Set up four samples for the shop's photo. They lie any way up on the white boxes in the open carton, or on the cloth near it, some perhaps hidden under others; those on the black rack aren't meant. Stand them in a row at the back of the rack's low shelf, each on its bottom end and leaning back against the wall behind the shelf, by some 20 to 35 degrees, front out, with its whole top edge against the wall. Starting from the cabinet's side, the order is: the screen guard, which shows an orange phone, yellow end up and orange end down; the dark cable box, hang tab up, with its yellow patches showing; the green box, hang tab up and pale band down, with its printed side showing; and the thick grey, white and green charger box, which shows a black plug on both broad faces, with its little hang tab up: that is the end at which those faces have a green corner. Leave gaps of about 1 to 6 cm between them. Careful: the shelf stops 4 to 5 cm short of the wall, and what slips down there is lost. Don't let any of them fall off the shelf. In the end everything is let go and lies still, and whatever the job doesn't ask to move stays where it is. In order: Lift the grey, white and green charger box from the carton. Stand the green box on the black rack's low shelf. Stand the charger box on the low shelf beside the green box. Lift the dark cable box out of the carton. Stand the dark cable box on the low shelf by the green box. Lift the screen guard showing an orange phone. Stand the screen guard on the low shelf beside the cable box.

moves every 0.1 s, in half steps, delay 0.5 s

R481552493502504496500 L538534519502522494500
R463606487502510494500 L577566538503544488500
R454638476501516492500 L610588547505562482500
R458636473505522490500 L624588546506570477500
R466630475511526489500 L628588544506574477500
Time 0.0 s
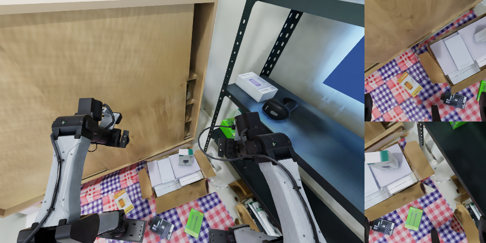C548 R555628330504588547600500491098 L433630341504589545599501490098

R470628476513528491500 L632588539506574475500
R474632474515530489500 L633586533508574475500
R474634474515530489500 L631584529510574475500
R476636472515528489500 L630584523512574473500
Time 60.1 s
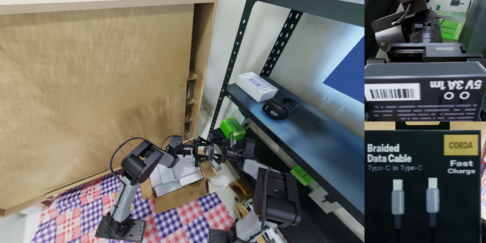C548 R542668359414521547501592461088 L544664349599494492502591459089

R502500506
R502500506
R502498506
R502500504
R502500504
R502500504
R502500504
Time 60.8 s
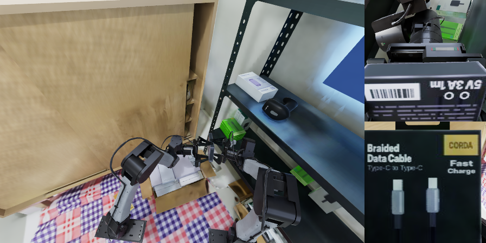C548 R542668359414521547501592461088 L544664349599494492502591458089

R502500504
R502500504
R502502504 L500500500502500500514
L500502500500500500510
L500502500498500500507
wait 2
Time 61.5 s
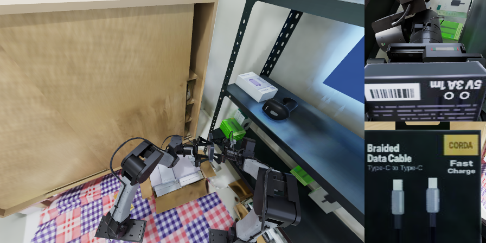C548 R542668359414521547502592461088 L544664349599494492503591459089

L500502500494500500500
R508494501 L478498496
R516492501496500502500 L455496490
R538482497504504498500 L425508494488496503500
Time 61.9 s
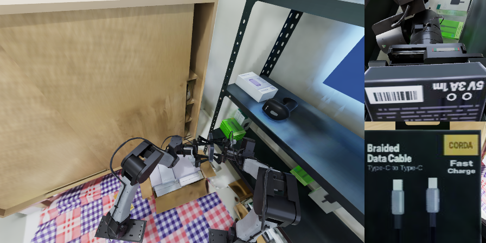C548 R542668359415522547503593462088 L544664349599494492503592462097

R558470495513506491500 L407510496482494503500
R590476497522518476500 L400520498468486507500
R606480499531524461500 L398536498455480510500
R616500495530534445500 L400550498443472511500
R620518490523538438500 L400558500435466511500
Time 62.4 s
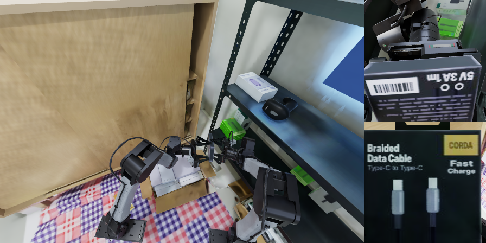C548 R543669359415523546502591458088 L540665349600494494503592461097

R622524490518542430500 L400562502431460512500
R622530490512544429500 L398562504431456510500
R624526494510546427500 L398564504433452510500
R626520496508546425500 L398566502434452507500
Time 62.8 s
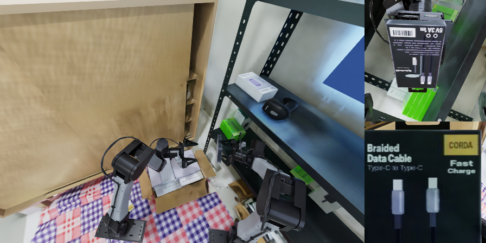C548 R559669358425532558509592461088 L521674351600500506503583444097

R628518492504548427500 L400566500434450507500
R628518490502548428500 L399568496434450507500
R633528485496550428500 L399568494436448505500
R635540481492552430500 L399566492440448505500
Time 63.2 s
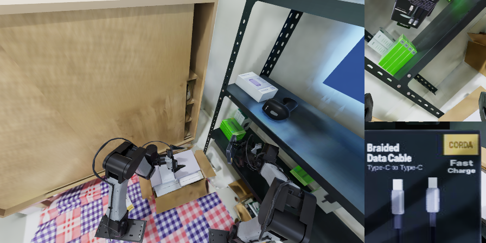C548 R578672359453547575533588466088 L504687351596515526513558419097

R637536477490554429500 L400578482436448505500
R634536473488554431500 L402588474432448506500
R632536469486554433500 L403586470434446505500
R632532467486554433500 L403586468436446505500
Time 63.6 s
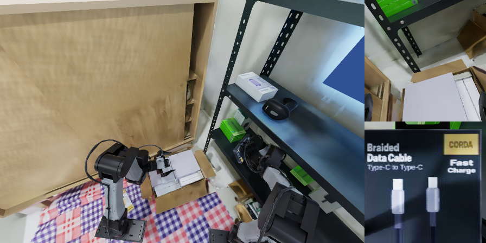C548 R594674361485553583552576461088 L490699350587531540530531410097

R636518471488556431500 L403586468438446505500
R638506475490558431500 L404586474440446505500
R638510469488560433500 L406582474442446507500
R638510469488560433500 L406580474443444509500
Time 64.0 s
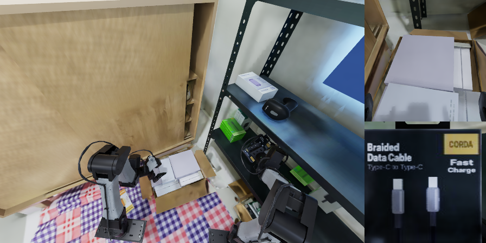C548 R615674363528547584567552448088 L471714348570552548557499418097

R636512467491558437500 L407582465443444509500
R630520467489556443500 L407586461443444509500
R614526473488548457500 L408588457443442509500
R603526478487540467500 L408588457441442511500
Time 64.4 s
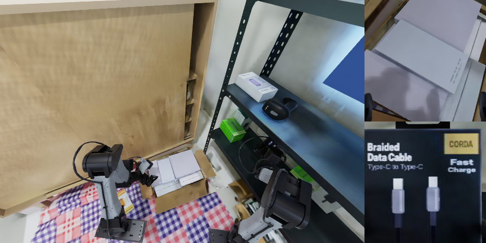C548 R632675364558531575569531434088 L457726343556569545575479438097

R581522485488528481500 L412590453441442511500
R565522491489518491500 L412592453441442513500
R543522490492512499500 L415594447441442513500
R531524489494508504500 L417596445439442513500
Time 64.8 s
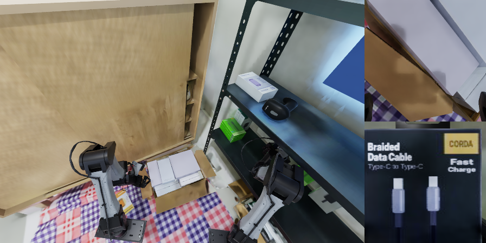C548 R652677363581507558557510418088 L443740338541584535590468470097

R519518488496506504500 L421596442439440515500
R515508487500506502500 L423596440441440517500
R509498489 L429592440445444517500
R505494492 L435590441449448516500
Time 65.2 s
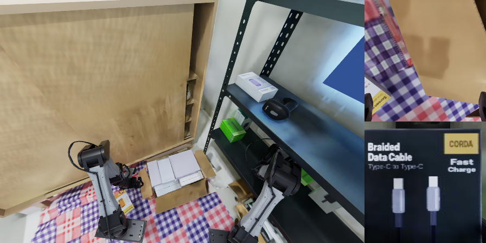C548 R664682364588501548548500412088 L429754332530594515595469507097

R505494490 L446582448459460513500
R505492490 L456574453467468513500
R507492489504504500500 L469562462481480510500
R507492489 L475554470489488509500
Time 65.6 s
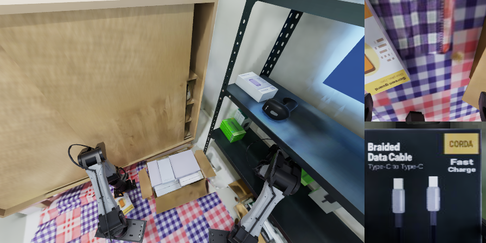C548 R665684364588503547547498412088 L416770325523597493589482541097

R507492489 L490532475492492505500
R505492490 L498516478492494503500
R505492490 L503506484494496502500
R505492492 L503506486494496502500
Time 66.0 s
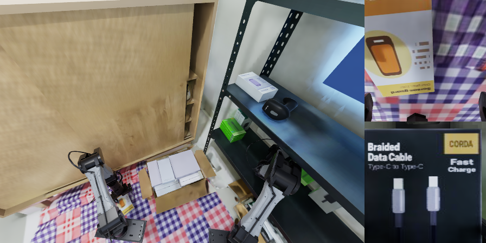C548 R665685364588504547547498412088 L407784320521595479580496560097

R505492492 L501506488496496502500
R505492492 L498506494
R505492492 L499506492
R505492492 L501506490
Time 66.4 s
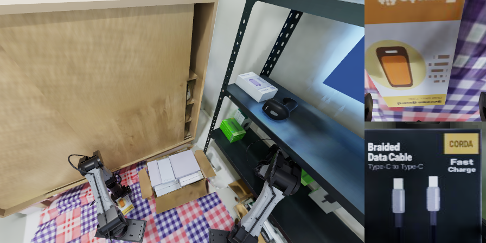C548 R665685364588504547547498412088 L405788318520595477578499562097

R505492492 L507506481494496500500
R503492492 L508506479494496500500
R503492492 L507504481494496500500
R502494494 L507502483
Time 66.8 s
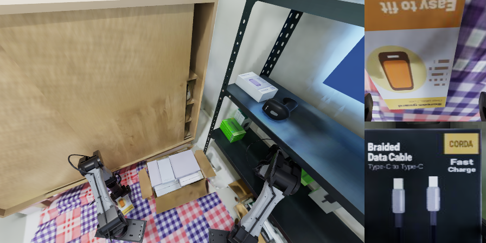C548 R665685364588504547547498412088 L403789320519596479578499562097

R502494496 L507502483
R500494496 L507502485
R502494496 L507502485
R502494496 L507502485
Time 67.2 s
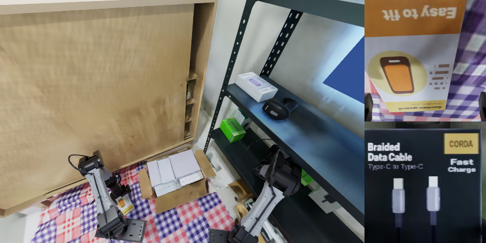C548 R666685364589504546546498411088 L404789319518596478578499563097

R500494496 L507502485
R500494496 L507502485
R500494496 L507502485
R500494496 L507502485
R500494496 L505502490
R500494496 L503500494
R500496496
R500496498
R500496498
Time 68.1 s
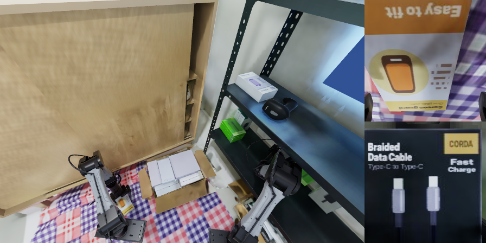C548 R666684363589504546546498411088 L404789318518596477577501564097

R500496498
R500496498
R500496498
R498496498
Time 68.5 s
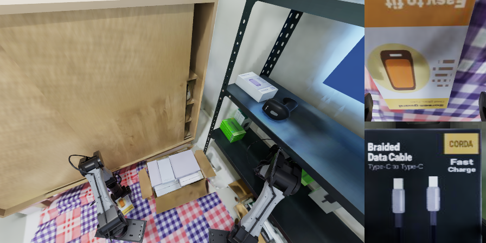C548 R666684363589504546546499411088 L404789317519595476577501564097

R498496498
R498496500
R500494500
R500494500
R500498500 L488506505502500502500
R500504500 L476512506504500502500
R500508500 L472520506504500504500
R498512500 L474526506506500503500
R498514500 L486530503
R498516500 L492532503
R498518500498500502514 L494534504
R498518500498500502510 L495534506504504502500
R500518500496500502507 L495534508504504504500
R498520500 L495534506504504502500
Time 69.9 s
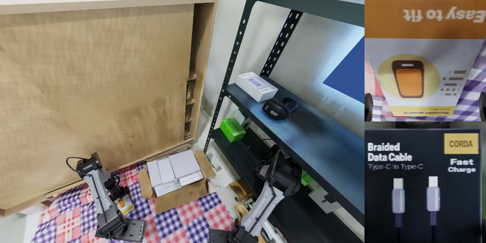C548 R666683363589502546546499411088 L401792317518596478575501566097

R498520500 L498524502
R498520500 L502514498500504500500
R498520500 L502508500
R498520500 L500506502
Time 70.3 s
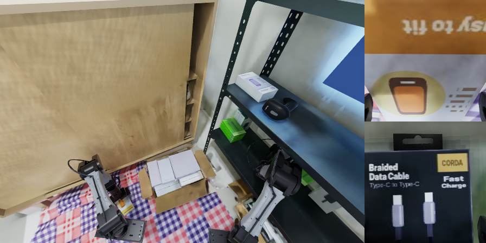C548 R666683363589501546546500411097 L401797317518596479575501566097

R498520500 L498506502
R498518500 L498506504
R498518500 L498506504
R498518500 L498506504
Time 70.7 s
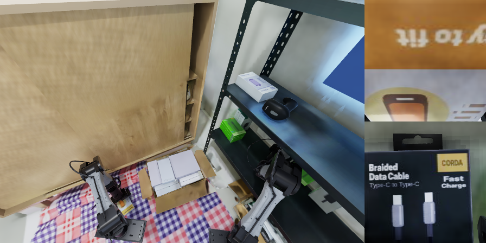C548 R666683363589502545545500411097 L402800316518596479575501566097

R498518500 L498506504
R498518500 L498506504
R498516500 L498504504
R498512502 L498502504
R500506500
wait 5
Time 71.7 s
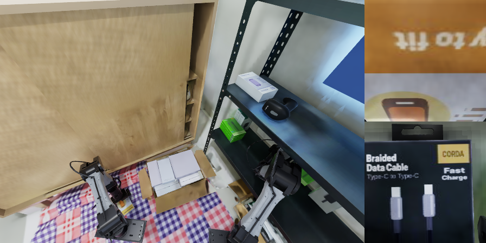C548 R666685363589503545545499411097 L401800316518596479576501565097

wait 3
L500500500500500500494
L500500500500500500494
L500500500500500500488
L500500500500500500488
L500500498500500500488
L500500498500500500494
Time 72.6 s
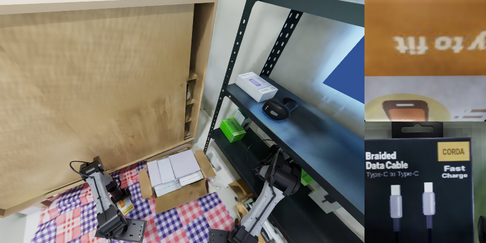C548 R666685363589503545545499411097 L401800316517596479576501565095

L500500498500500500494
R488474499502494498500 L487464513502500504494
R478448496504490496500 L474428530506500505504
R470438496506486496500 L481396534508512505500
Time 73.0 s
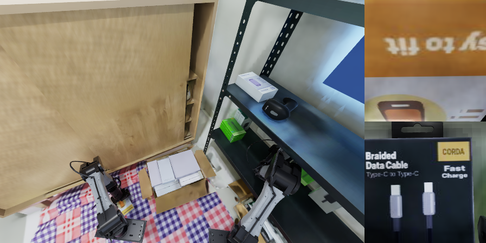C548 R666685363589503545545499411097 L401800316518596479576500565089

R470416502509484493500 L481374544511522507500
R456420498509480493500 L494370545512540505500
R439438487508476495500 L511374539510554501500
R407458488498474500500 L523382534508570499500
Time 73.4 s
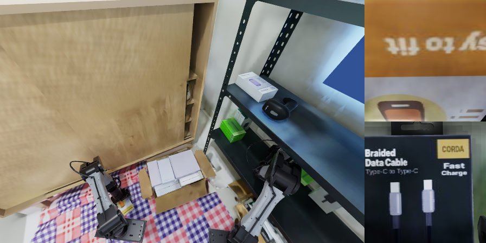C548 R665687362589505546546498411097 L402800316518596479576500565089

R385468493492472505500 L531386532508578497500
R360466509486468503500 L531390536510584497500
R345468521484464503500 L527390542512586499500
R338474527480460502500 L526392546512586499500
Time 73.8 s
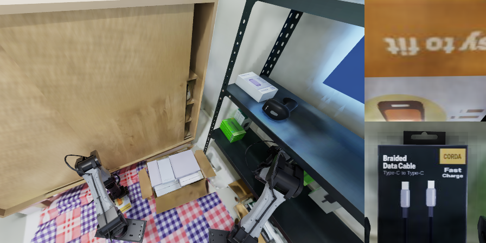C548 R659683359585506553553498415097 L403782319513597479585500552089

R336480529478460502500 L528392546512586499500
R336486529478458500500 L532398544510586499500
R338488527480456500500 L536400543510588499500
R339494523480456500500 L546406546510590499500
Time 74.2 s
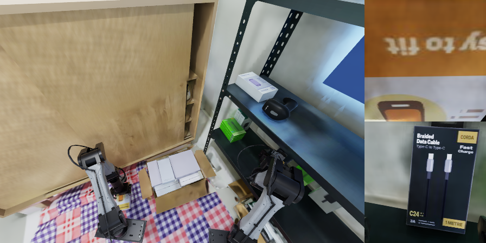C548 R639685357576519563565492424097 L410767321507597476599496514089

R339496523480456500500 L554410548510592499500
R344488531484456499500 L558418549510590501500
R350478536488458501500 L560424547510588501500
R366486535490462501500 L565430557512586503500
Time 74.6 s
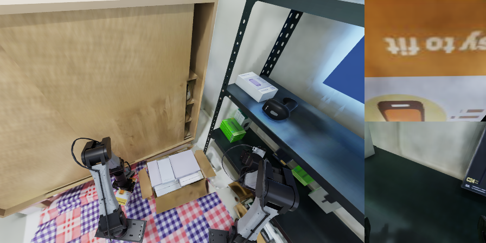C548 R614688360560533572579484441097 L415754325500597477597494475089

R377492536490466503500 L570432569514586503500
R394492531494470502500 L578436570514584503500
R406492528494474502500 L582438576516584503500
R438486523500484502500 L589440579518584503500
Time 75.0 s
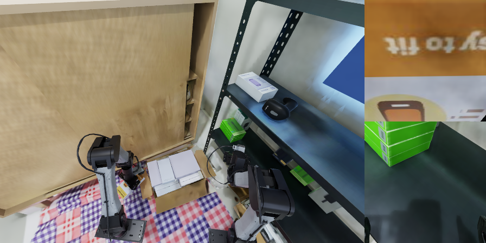C548 R585696362538552576592476470097 L426742333490598483570495429089

R464480521504490504500 L593440577518584503500
R482478520508496503500 L594454567512584505500
R486478519508496503500 L593464559508584505500
R485478517508496503500 L597464560510584505500
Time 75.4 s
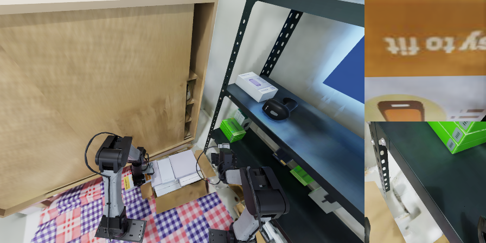C548 R569698364526559576596474487097 L437738338484598489537495407089

R485476517508496503500 L599468558508584505500
R485476517508498503500 L599472552509584507500
R487476517508498501500 L596476550509582509500
R487476517508498501500 L586486547509572507500
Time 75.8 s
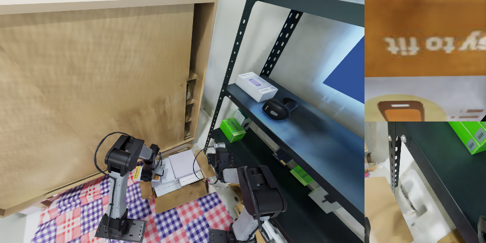C548 R565699365523561576596474492097 L452734346481598500493499400089

R487476517508498501500 L578496548510564505500
R487476517508498501500 L553512538508546503500
R487476517508498501500 L539522531508534503500
R489478515508498501500 L524526522506520503500
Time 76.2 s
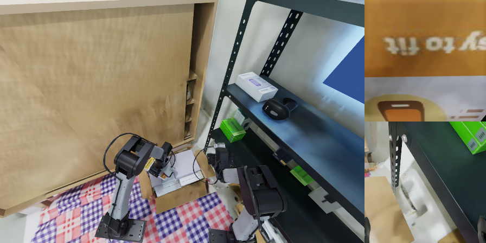C548 R565699365522561576596475492097 L470731354482597514446502416089

R493482511506498502500 L516526519506512502500
R497486506 L514518519506506500500
R497486506 L514510521508502497500
R497486506 L514496523508502497500
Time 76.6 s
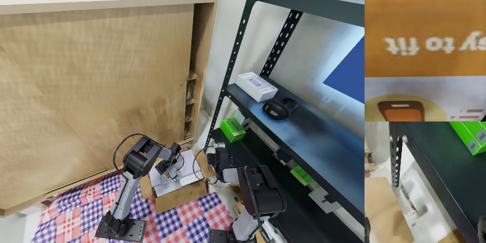C548 R564699365522561576596475492097 L479735358484597519427502432089

R497486506 L514488523508502497500
R497488506 L501492512504498500500
R497488506 L486500503500496502500
R496490504 L486500503
